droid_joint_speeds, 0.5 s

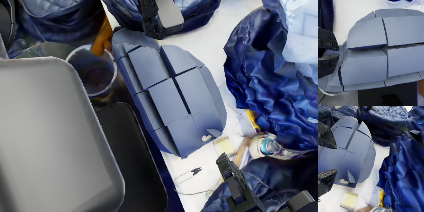R joints -35 -70 56 -115 -108 42 -2, 336 -116 239, 15 72 -67, 35 -68 -65, 41. L joints 72 106 45 -128 25 39 -44, 307 277 199, -6 -19 -98, -100 6 5, 8. Camera 179 -51 1001, 7 16 -98, 92 -38 0

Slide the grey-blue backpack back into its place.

[0.00, 0.00, 0.00, 0.00, 0.00, 0.00, 0.00, 0.55, -0.07, -0.17, -0.10, -0.20, -0.18, 0.15, -0.08, 0.92]
